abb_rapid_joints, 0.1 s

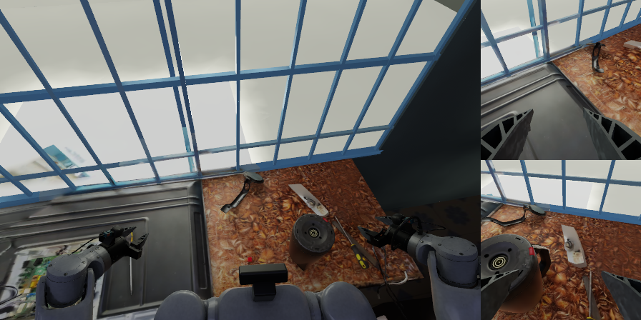R joints -1 51 23 -126 74 47 53, 247 -386 312, 72 32 -61, 38 -92 -4, 78. L joints 4 51 -22 -128 -77 40 -50, 261 367 299, 72 -35 -60, -44 -90 0, 50. Camera -99 68 1090, 63 -4 -77, -6 -100 1
T_ROB_R: MoveAbsJ [-0.8,51.2,22.8,-125.7,74.3,46.7,53.4], vmax, fine, tool0;
T_ROB_R: g_MoveTo 78.4;
T_ROB_L: MoveAbsJ [4.1,50.6,-21.8,-128.1,-76.6,40.0,-49.8], vmax, fine, tool0;
T_ROB_L: g_MoveTo 49.7;

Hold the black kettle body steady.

T_ROB_R: MoveAbsJ [-8.6,51.5,29.0,-128.6,78.9,47.1,50.5], vmax, fine, tool0;
T_ROB_L: MoveAbsJ [4.2,46.5,-19.6,-133.4,-78.5,37.5,-46.0], vmax, fine, tool0;
T_ROB_L: g_MoveTo 49.0;
